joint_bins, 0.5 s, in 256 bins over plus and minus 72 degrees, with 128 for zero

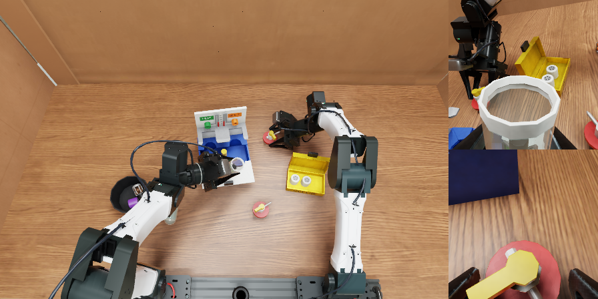R joints 1 147 115 -53 -51 -83, 499 -118 31, 6 78 -62, 100 -8 -1, 67. L joints -15 82 36 17 52 40, 307 31 187, 31 -90 -30, -94 -24 -26, 39. Camera -18 47 923, 46 1 -89, 1 -100 -1

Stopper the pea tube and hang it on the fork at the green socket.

129 129 128 129 128 128 182 128 128 128 128 128 128 77
